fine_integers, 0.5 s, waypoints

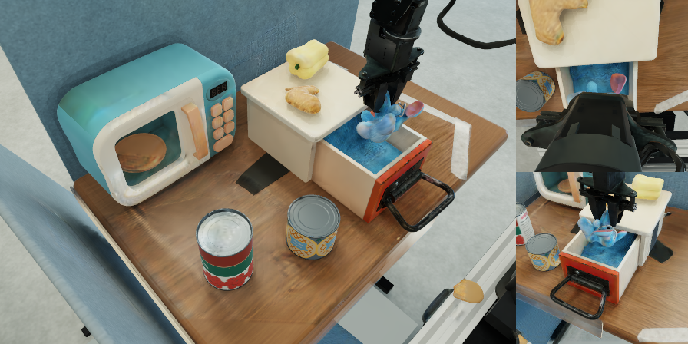R 271 -4 140, 0 5 -100, -7 -100 -5, 19. Camera 71 377 457, 50 -43 -75, -66 -75 0
27092,-401,14019,-30939,1091,70,1914

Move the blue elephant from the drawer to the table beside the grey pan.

29277,5538,16998,-30985,977,10,1462
